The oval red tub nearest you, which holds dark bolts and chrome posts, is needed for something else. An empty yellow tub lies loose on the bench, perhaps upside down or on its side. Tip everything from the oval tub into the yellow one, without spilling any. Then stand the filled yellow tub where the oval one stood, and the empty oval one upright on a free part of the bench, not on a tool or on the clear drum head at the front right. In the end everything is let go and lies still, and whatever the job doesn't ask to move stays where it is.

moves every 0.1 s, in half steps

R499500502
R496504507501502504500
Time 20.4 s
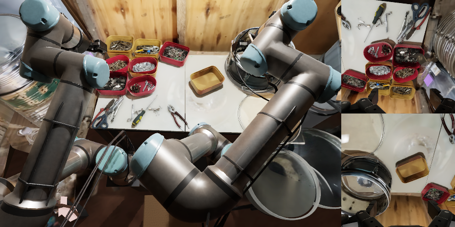C564 R571643390499587549400499500088 L417642392499588548400500497088

R492508517500504508500
R487514528499508513500
R480522542499510519500
R471530555498514523500
R461538566497516528500
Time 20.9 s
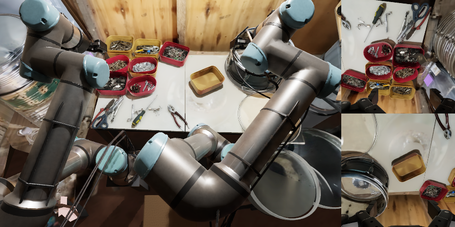C564 R570645394496587549400493503088 L417642392499588548400500497088

R451546575494520533500
R439554582491522537500
R426562590490526542500
R411570594487528545500
R397580595484530548500
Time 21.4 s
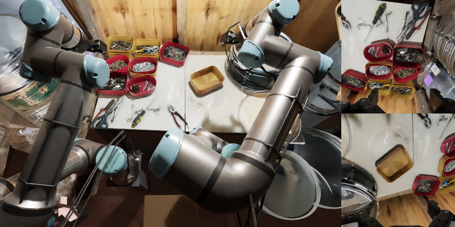C564 R560654407483587546405473517088 L417642392499588548400500497088

R382588595480532549500
R367598593476532550500
R351606587471534549500
R336612578468534550500
R324620569463536549500
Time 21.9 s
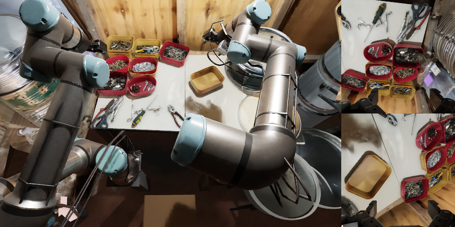C564 R540668421468586539419453537088 L417642392499588548400500497088

R314626555459536548500
R305630543454536545500
R298634526451536542500
R294636511450536538500
R294638494449534534500
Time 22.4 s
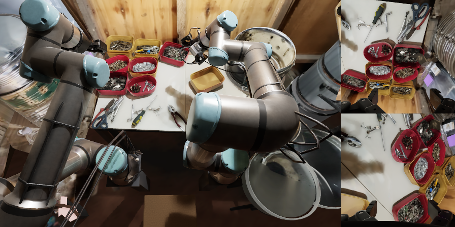C564 R511688428454585527441449562088 L417642392499588548400500497088

R296638479448534530500
R301636465447532526500
R308632453446530524500
R317628442447530520500
R328622436449528518500
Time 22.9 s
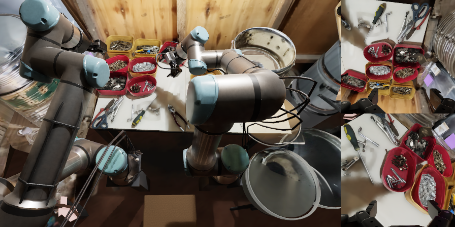C564 R484706424446583514458460581088 L417642392499588548400500497088

R343614430452526513500
R357604428455522510500
R374594430461520508500
R392582433464516505500
R412568440470514504500
